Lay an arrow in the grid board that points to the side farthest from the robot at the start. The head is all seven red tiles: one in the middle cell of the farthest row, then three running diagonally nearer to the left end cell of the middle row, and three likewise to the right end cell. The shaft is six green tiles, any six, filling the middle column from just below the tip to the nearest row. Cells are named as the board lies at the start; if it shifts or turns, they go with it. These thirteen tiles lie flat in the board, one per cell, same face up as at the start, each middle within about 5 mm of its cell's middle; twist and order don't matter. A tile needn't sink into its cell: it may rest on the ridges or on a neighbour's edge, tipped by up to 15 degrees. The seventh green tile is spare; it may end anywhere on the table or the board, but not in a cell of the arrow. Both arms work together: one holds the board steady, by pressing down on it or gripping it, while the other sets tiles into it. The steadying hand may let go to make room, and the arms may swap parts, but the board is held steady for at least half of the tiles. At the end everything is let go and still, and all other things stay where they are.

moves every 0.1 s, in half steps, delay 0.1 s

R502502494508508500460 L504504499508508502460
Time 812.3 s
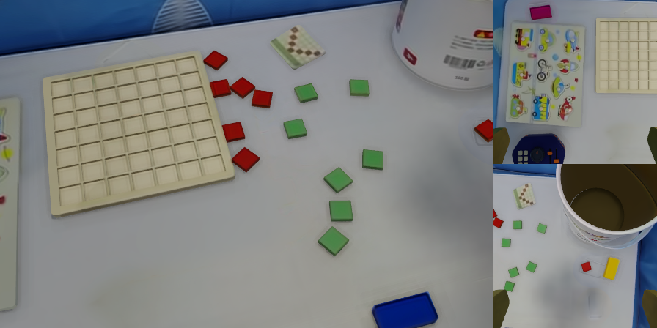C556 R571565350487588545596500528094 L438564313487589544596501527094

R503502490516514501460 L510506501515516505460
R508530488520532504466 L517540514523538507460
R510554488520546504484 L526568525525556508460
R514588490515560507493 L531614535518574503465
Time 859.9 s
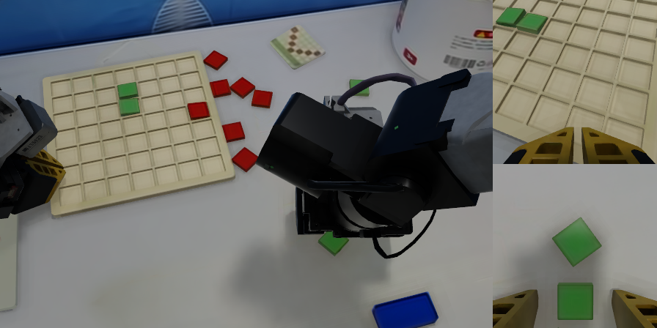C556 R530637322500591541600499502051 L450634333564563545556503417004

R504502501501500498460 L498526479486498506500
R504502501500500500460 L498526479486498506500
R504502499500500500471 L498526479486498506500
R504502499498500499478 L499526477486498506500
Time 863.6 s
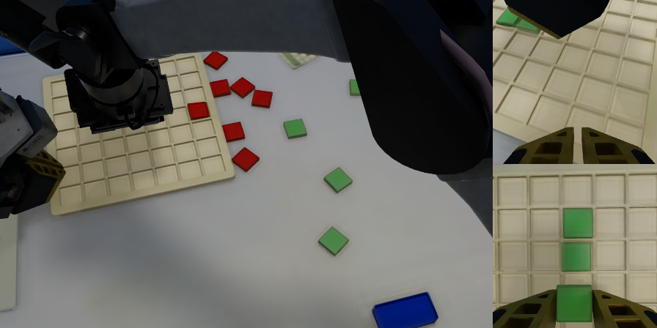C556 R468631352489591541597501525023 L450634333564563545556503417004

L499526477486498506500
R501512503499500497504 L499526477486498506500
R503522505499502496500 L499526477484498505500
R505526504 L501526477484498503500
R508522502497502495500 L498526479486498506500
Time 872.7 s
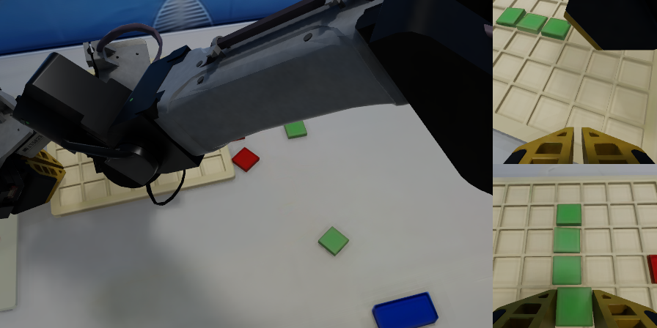C556 R471632347483571568597500524023 L450634333564563545556503417004

R491494501 L498526479486498506500
R494494500 L498526479486498506500
R496498501 L499526477484498505500
L499526477484498505500
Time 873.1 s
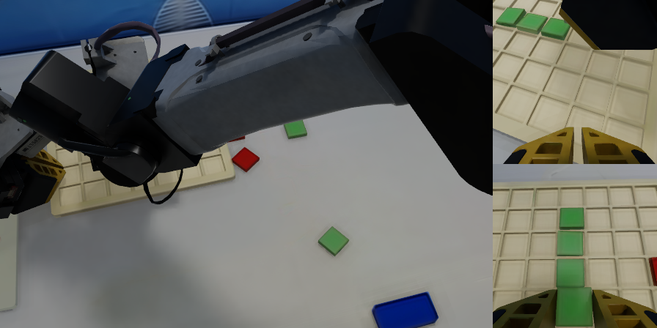C556 R470631347483571568597500524023 L450634333564563545556503417004

L498526479486498506500
L498526479486498506500
L498526479486498506500
R497514495499498497504 L499526477486498506500
R494524492497498495500 L499526477484498505500
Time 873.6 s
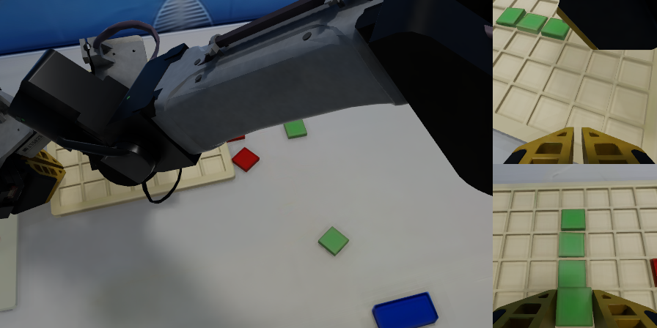C556 R470631347482571569597501524023 L450634333564563545556503417004

R496526492 L501526477484498503500
R500520494 L498526479486498506500
R503508499 L498526479486500506500
R503504499 L498526479486498506500
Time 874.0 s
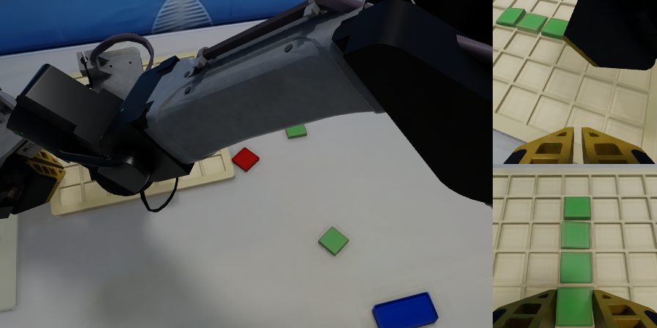C556 R469634346483571568597499525023 L450634333564563545556503417004

R503504499 L498526479486498506500
R504504499 L498526479484498505500
R504504499 L499526477484498505500
R504504499 L498526479486498506500
R504504499 L498526479486498506500
R504504499 L499526477486498506500
R504504499 L501526477484498505500
R504504499 L499526477484498505500
R505504497 L498526479486498506500
R505504497 L498526479486498506500
R504504499 L499526477486498506500
R503502499 L499526477484498505500
L499526477484498503500
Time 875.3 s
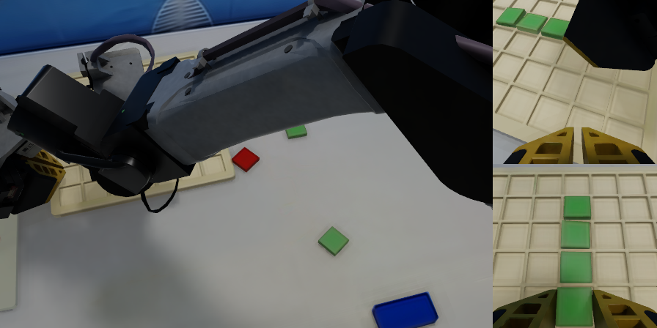C556 R469634346483572568597499525023 L450634333564563545556503417004

L498526479486500506500
R503500499501500498514 L498526479486498506500
R502500501501500498511 L498526479486498506500
R500500500501500498506 L498526479484498505500
L499526477486498506500
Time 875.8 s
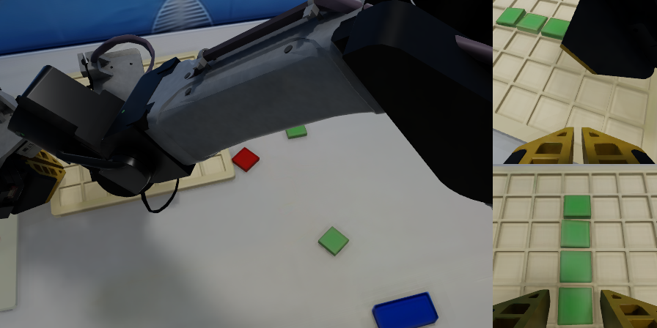C556 R469635346483572568597499525034 L450634333564563545556503417004

L498526479486498506500
L498526479486498506500
R493460502503500509500 L499526477484498505500
R488420505507500517500 L501526477484500505500
